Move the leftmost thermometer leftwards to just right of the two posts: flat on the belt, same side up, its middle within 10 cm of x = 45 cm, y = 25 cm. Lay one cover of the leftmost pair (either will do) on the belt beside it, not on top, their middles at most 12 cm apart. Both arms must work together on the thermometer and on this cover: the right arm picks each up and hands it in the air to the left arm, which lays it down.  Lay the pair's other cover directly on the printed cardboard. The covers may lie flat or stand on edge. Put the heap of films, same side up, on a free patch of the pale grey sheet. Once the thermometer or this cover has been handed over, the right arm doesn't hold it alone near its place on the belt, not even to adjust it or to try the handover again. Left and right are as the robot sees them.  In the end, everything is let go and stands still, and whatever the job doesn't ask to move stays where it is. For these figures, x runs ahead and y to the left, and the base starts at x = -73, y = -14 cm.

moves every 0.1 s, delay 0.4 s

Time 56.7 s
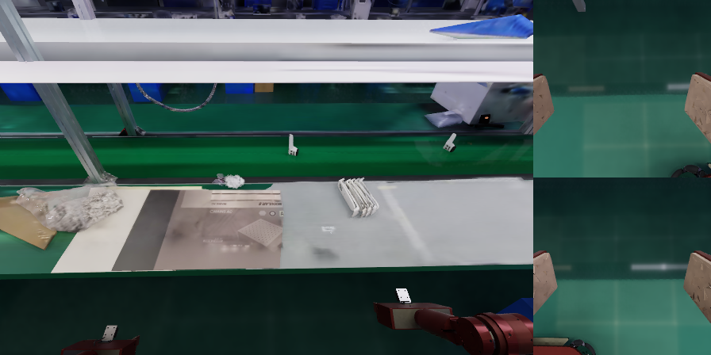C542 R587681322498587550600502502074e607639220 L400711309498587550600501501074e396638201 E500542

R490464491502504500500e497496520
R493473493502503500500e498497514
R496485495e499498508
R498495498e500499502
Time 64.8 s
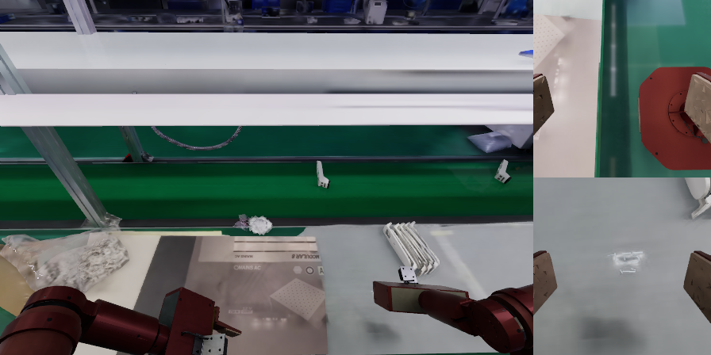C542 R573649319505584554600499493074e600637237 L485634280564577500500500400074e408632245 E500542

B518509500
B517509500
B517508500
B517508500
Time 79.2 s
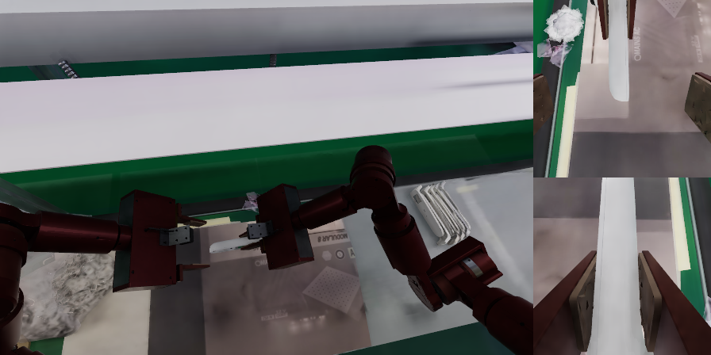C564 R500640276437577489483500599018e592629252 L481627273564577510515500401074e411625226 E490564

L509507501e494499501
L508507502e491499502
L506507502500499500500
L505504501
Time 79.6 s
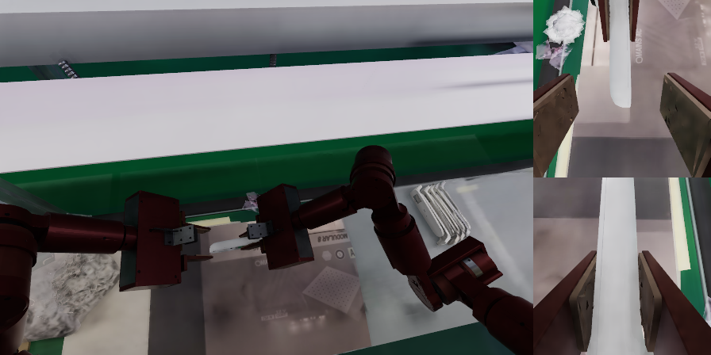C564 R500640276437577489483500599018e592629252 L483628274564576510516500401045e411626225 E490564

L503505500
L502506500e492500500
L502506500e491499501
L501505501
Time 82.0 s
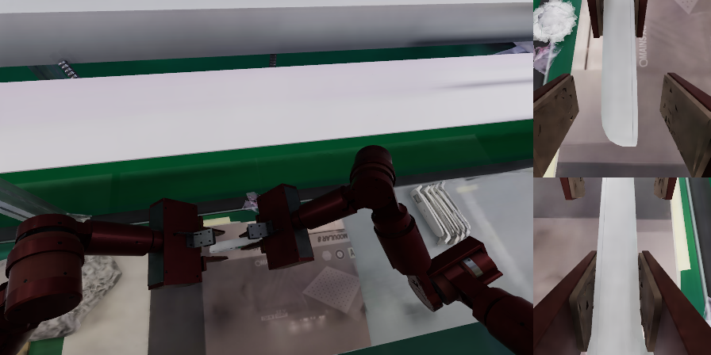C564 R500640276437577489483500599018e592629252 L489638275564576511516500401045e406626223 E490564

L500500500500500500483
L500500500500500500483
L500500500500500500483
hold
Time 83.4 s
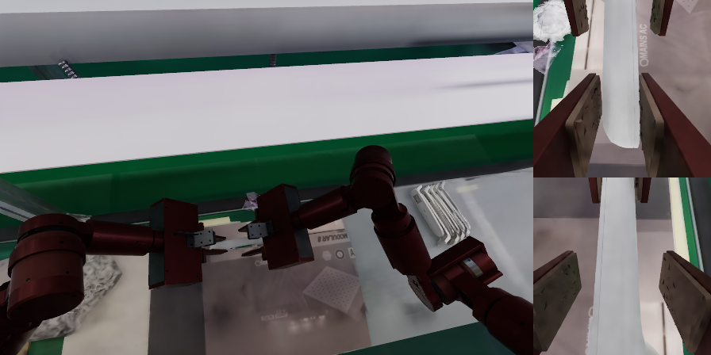C564 R500640276437577489483500599044e592629253 L489638275564576511516500401018e406626223 E490564

R506490502
R508488502
R508488501
R507488501e495500499
R507488502e493500498
R507488501
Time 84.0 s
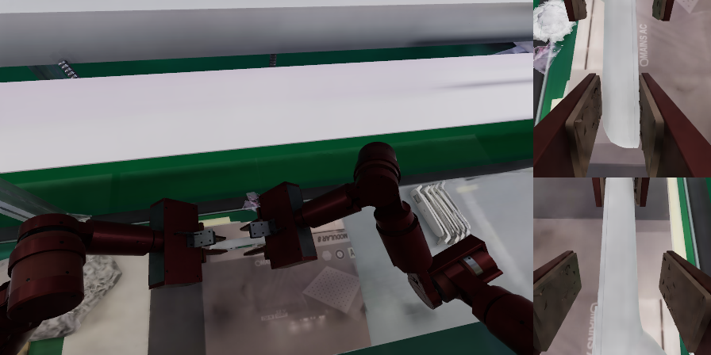C564 R501638276437577489483500599044e592628253 L489638275564576511516500401018e406626223 E490564

R505493501
R502498501
hold
hold
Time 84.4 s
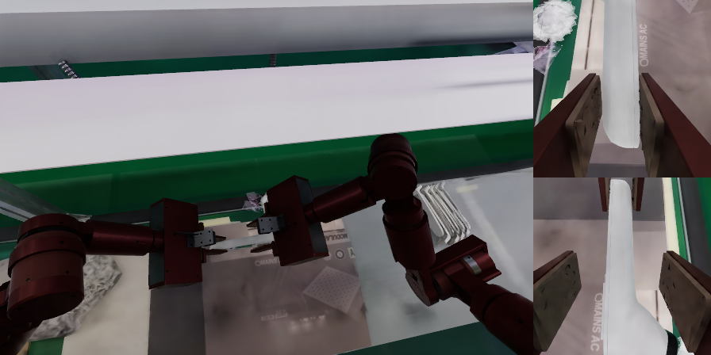C564 R505632277437577489483500599044e590627255 L489638275564576511516500401018e406626223 E490564

hold
L496504508499496501490e497499501
L483514532498485502490e489498503
L463525560497473502490e478496506
L442531581497464502490e469493508
L423531590499459502490e466490510
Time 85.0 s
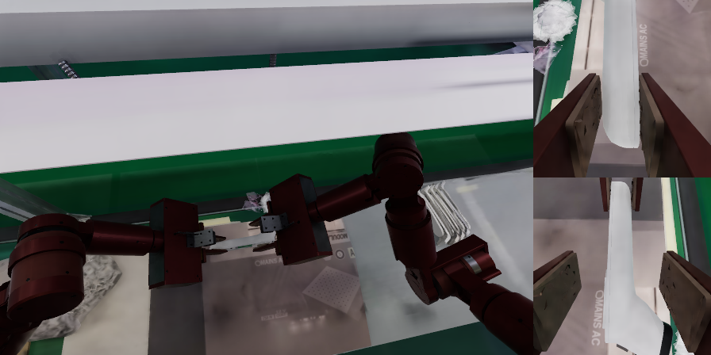C564 R506631277437577489483500599044e590627255 L489639275564576511517500402018e405626223 E490564

L411525589502459502490e465488509
L410517578504464501490e468488508
L422509559505473500490e475490506
L450503535504484500490e484493503
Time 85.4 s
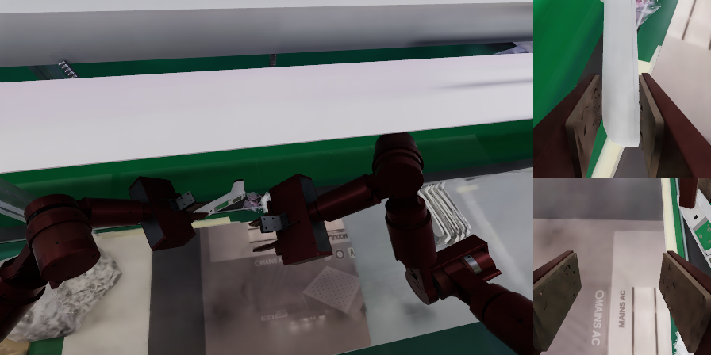C564 R506631277437577489483500599044e590627255 L471650302552579533557496418018e396624226 E490564

L480500513501494501490e494497502
L496499502
L500500500
hold
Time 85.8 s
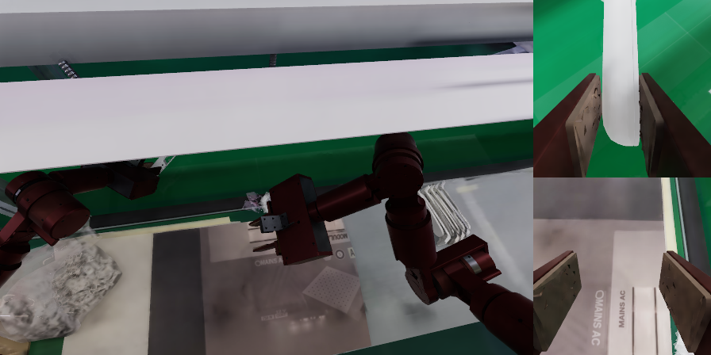C564 R506631277437577489483500599044e590627255 L437657331530577556588500453018e384620228 E490564

hold
L500506500
L500512500
L500514500
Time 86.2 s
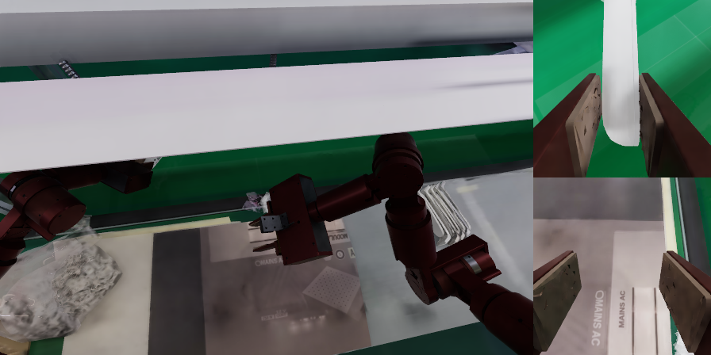C564 R506631277437577489483500599044e590627255 L434656333528577558590500456018e383619229 E490564

L500514500
L500514500
L500514499
L500508499
L500502500500500500528
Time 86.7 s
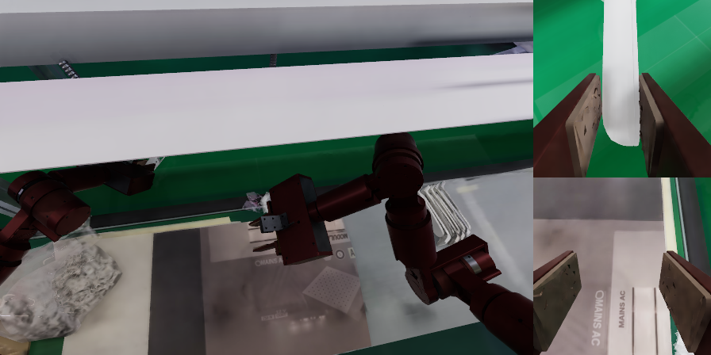C564 R506631277437577489483500599044e590627255 L434661333528577558590500457018e384620228 E490564

L500500500500500500528
L500500500500500500518
hold
hold
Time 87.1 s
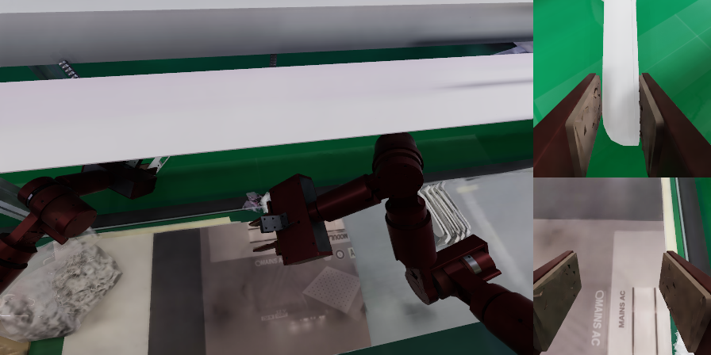C564 R506631277437577489483500599044e590627255 L434665333528577558590500457023e384621227 E490564

hold
L500494500
L500488500
L500486500
L499486500
L499485500
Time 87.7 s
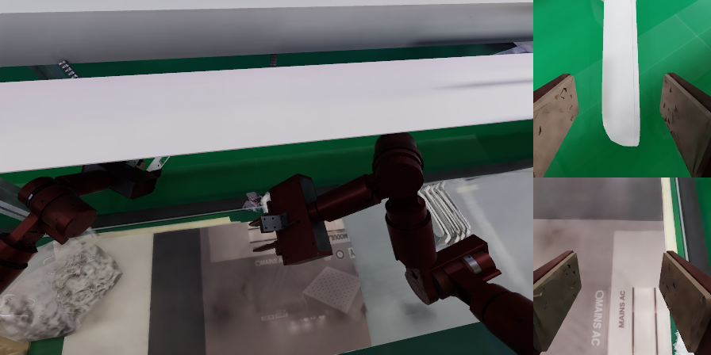C564 R506631277437577489483500599045e590627255 L434665333528577558590500456045e384621227 E490564

L500485500
L500485501
L499486501
L499492500
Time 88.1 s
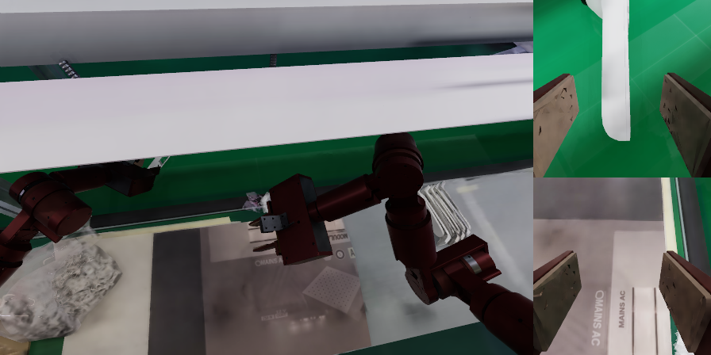C564 R506631277437577489483500599045e590627255 L435660333528577558590501456045e384620228 E490564

L500498500
hold
hold
R503501503499503500500e501501498
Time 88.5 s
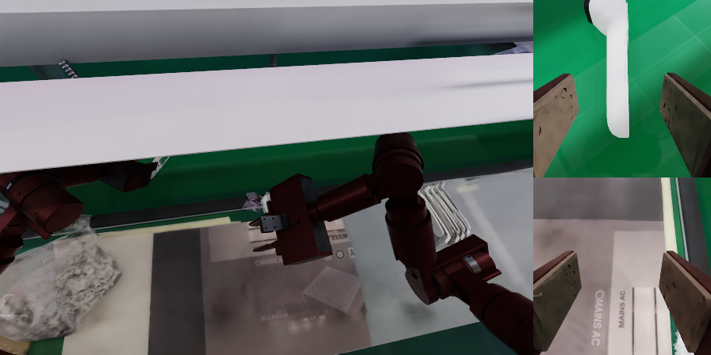C564 R506631277437577489483500599045e590627255 L435654333528577558590501456045e383619230 E490564

R512503512497509498500e504502496
R524507523494517496500e506502494
R538511532491526494500e510503491
R553515537488534492500e513504488
R567519538486540491500e515504486
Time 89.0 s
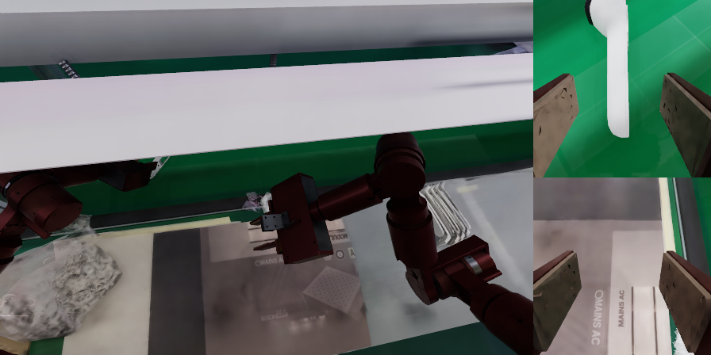C564 R507631278437577491487501599045e591627255 L435653333528577558590501456045e383619230 E490564

R581522535484545491500e517504484
R594524527482549490500e519504482
R603525517481553490500e521503482
R608523504481555490500e523502482
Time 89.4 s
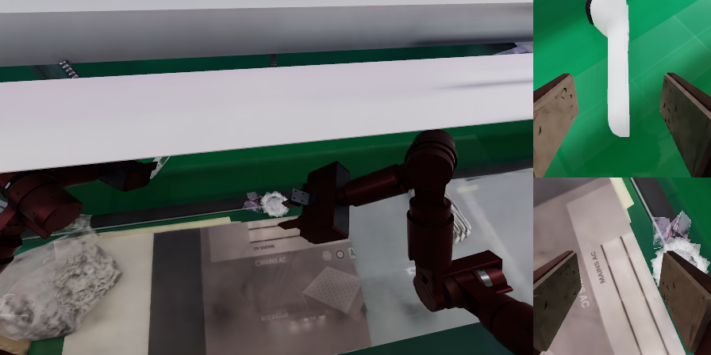C564 R525636292444583504530515594044e595629251 L435653333528577558590501456045e383619230 E490564

R609520491481555490500e523501482
R604515480482554491500e522500483
R596511471485552491500e522499482
R585506465487548491500e521498483
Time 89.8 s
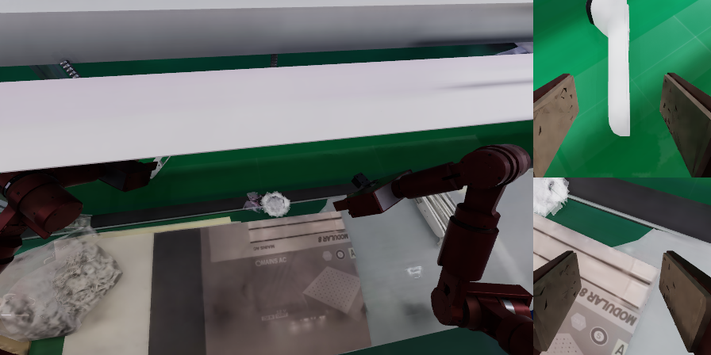C564 R566646302465592516587526541044e603630243 L435653333528577558590501456045e383619230 E490564

R571502464489542493500e518498486
R555500467491534495500e515498489
R539499474494525496500e511498491
R522499484497515497500e506499495
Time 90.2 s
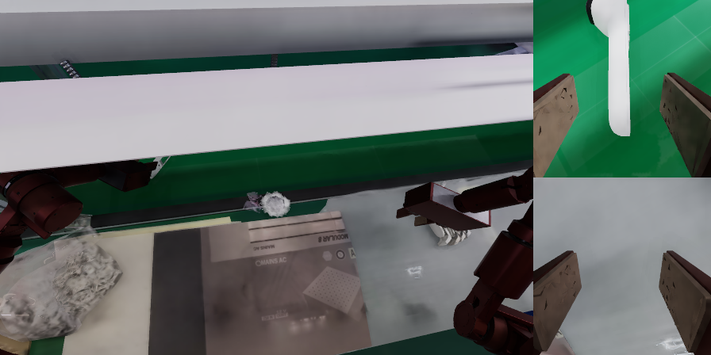C564 R604651295486598511593517468044e611630237 L435653333528577558590501456045e383619230 E490564

R508500494498506499500e502500498
hold
hold
hold
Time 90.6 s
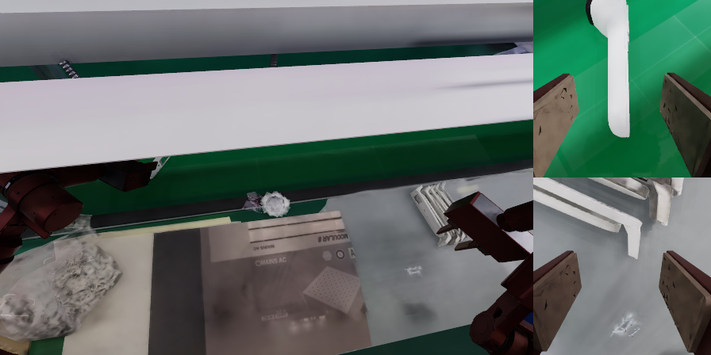C564 R628652282498600502566503425044e618629232 L435653333528577558590501456045e383619230 E490564

hold
R499505499501500500489
R498511499501501500489
R498514498
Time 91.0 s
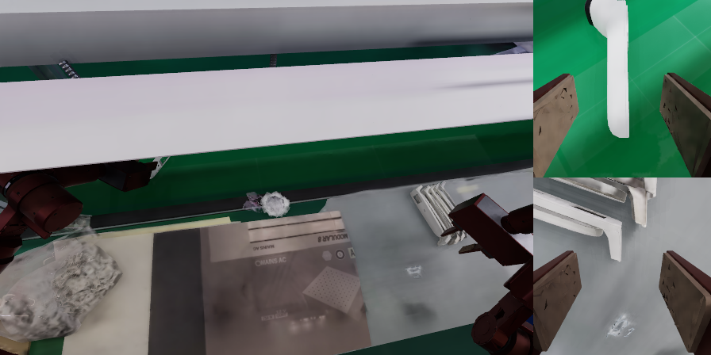C564 R630652280499600500561501421044e618629231 L435653333528577558590501456045e383619230 E490564

R498515498
R498515498500501499500e501501486
R498514499e502500486
R499514498500501500500
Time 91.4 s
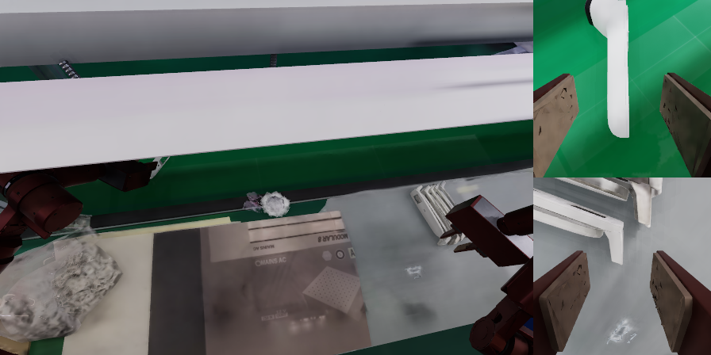C564 R630654280499600501561501421034e617630230 L435653333528577558590501456045e383619230 E490564

R499510499
R499504499500500500467
R500500500500500500467
R500500500500500500491
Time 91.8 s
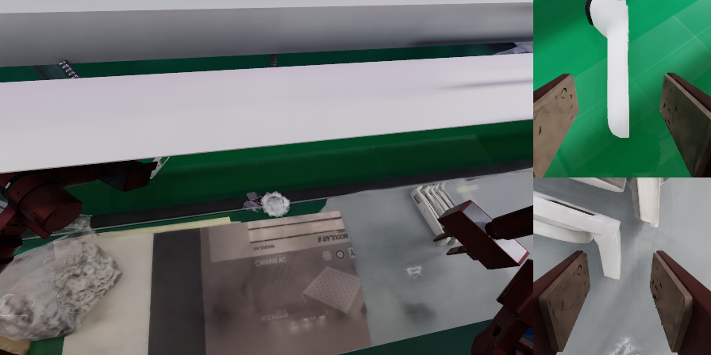C564 R630661280501600501559500419034e616630224 L435653333528577558590501456045e383619230 E490564

hold
hold
hold
R500494500
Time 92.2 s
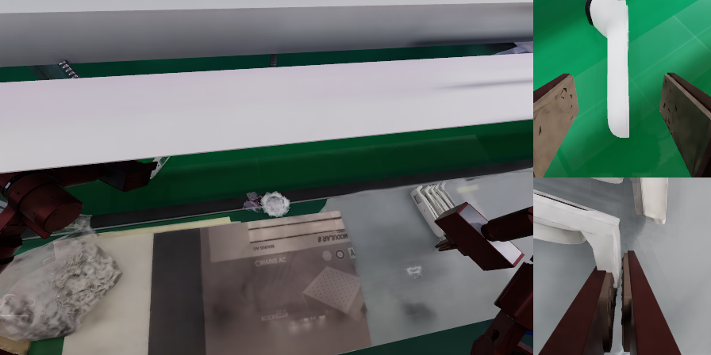C564 R629662279500600501559501419002e615631222 L435653333528577558590501456045e383619230 E490564

R500488500
R500486500
R500486500e514497507
R500490501e514497504
R501490500
R501488500
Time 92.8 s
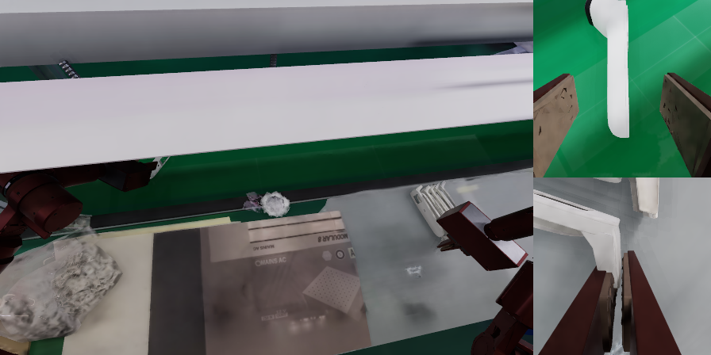C564 R629660279500600501559500419002e616630224 L435653333528577558590501456045e383619230 E490564

R500486500
R500486501
R500491501e514495505
R500496500e512496500
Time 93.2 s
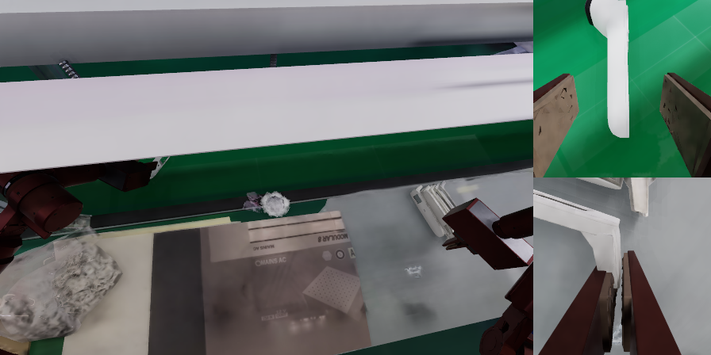C564 R629655279500600501559500419002e620629226 L435653333528577558590501456045e383619230 E490564

hold
hold
hold
R497500502500499500499e500500502
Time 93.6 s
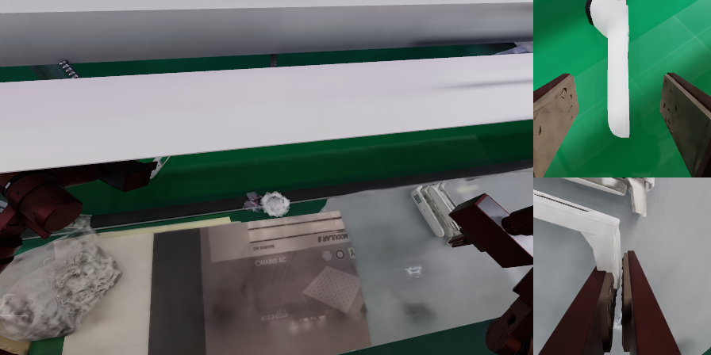C564 R629650280500600501559501419002e623628229 L435653333528577558590501456045e383619230 E490564

R490500506501494501499e498500505
R479499511502486501499e496501508
R468498514503480502499e495501511
R459497516503475502499e494501514
R451496517504470502499e493501518
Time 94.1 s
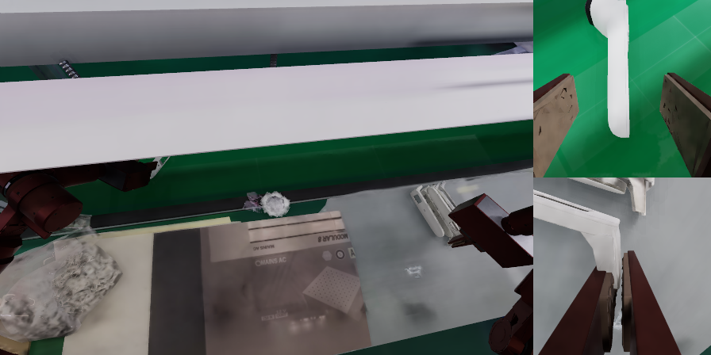C564 R628650280500600501560501420002e624628230 L435653333528577558590501456045e383619230 E490564

R445495515505466502499e492500519
R442494510505463502499e492500521
R441495505504460501499e492499523
R441496499504459500499e492498524
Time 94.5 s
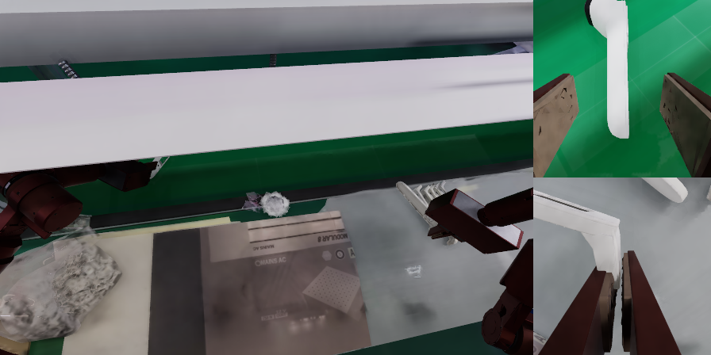C564 R614649286497600504583505444002e622628234 L435653333528577558590501456045e383619230 E490564

R444497493504458499499e493497524
R449498487503458498499e493496524
R456500483502460497499e494495524
R463503480502461496499e495494523
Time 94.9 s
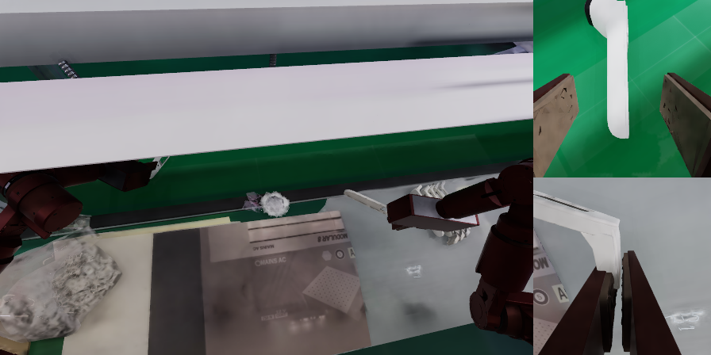C564 R589647289491599507600509498002e619628243 L435653333528577558590501456045e383619230 E490564

R471504478501463496499e496494521
R479505478500467495499e497494519
R486506480499471495499e497494518
R492507482499475495499e499494515
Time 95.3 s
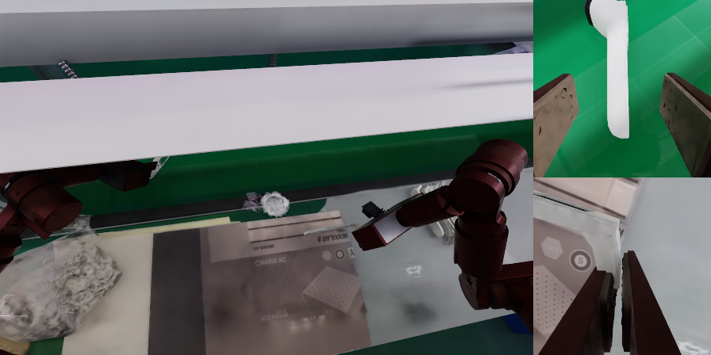C564 R570647284490599505587506549002e616627251 L435653333528577558590501456045e383619230 E490564

R496506486499480496499e499495512
R498504490499486497499e499496509
R499502494500492498499e499497506
R500501498500497499499e499499503
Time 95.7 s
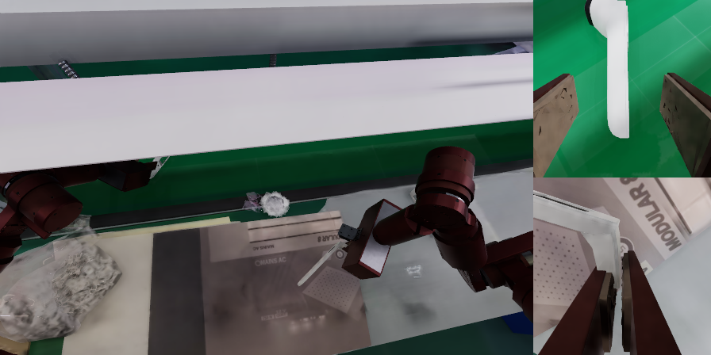C564 R560650274496600501548501588002e615624260 L435653333528577558590501456045e383619230 E490564

hold
hold
hold
hold
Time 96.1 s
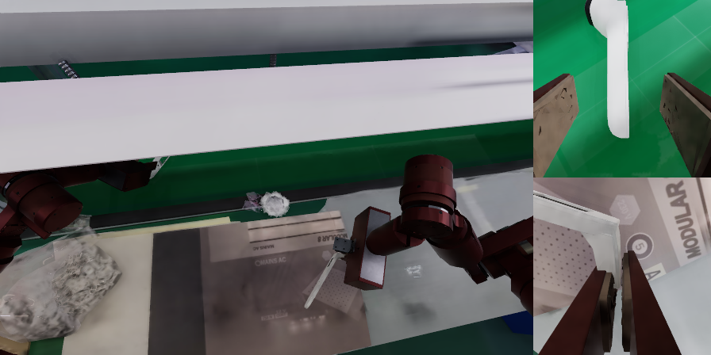C564 R560651270500600500532500595002e615623263 L435653333528577558590501456045e383619230 E490564

R499506500
R499512500
R500514499
R500514499e503507485
R500514500e502508483
R500514500
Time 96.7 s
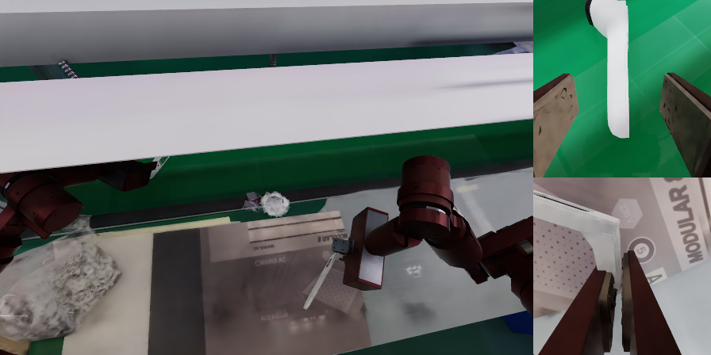C564 R559653270500600500531500595002e615623263 L435653333528577558590501456045e383619230 E490564

R500513500
R500508499
R500503499500500500532e498504492
R500501500500500500532e497503493
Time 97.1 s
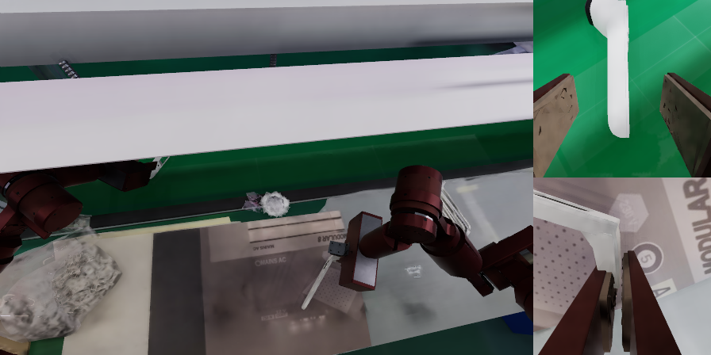C564 R559659270500600500531500595002e617625258 L435653333528577558590501456045e383619230 E490564

R500500500500500500516
hold
hold
hold
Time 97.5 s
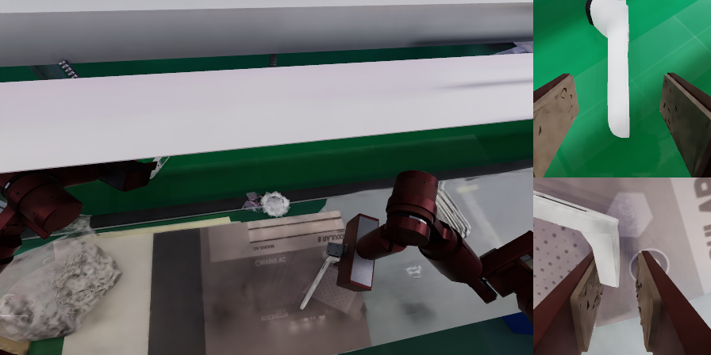C564 R559662270500600500531500595026e618626255 L435653333528577558590501456045e383619230 E490564

R500494500
R500488500
R500486500
R500486500
R499486500
R499486500e488501503
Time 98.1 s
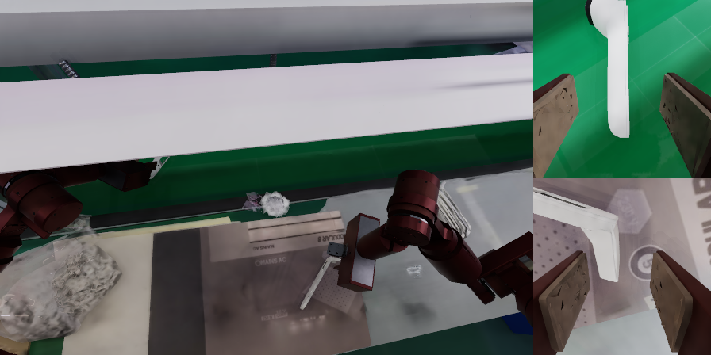C564 R559661270501600500531500595034e617626255 L435653333528577558590501456045e383619230 E490564

R500485501e488501503
R500487500
R499494500
hold
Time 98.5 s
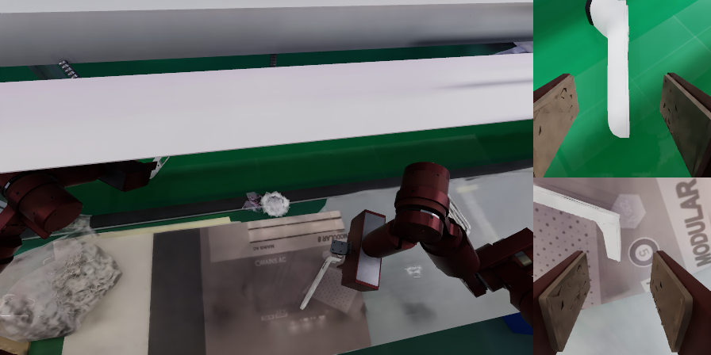C564 R559655270501600500531500595034e614625258 L435653333528577558590501456045e383619230 E490564

hold
hold
R500499500500501501500e500501499
R499498503500503503500e501502496
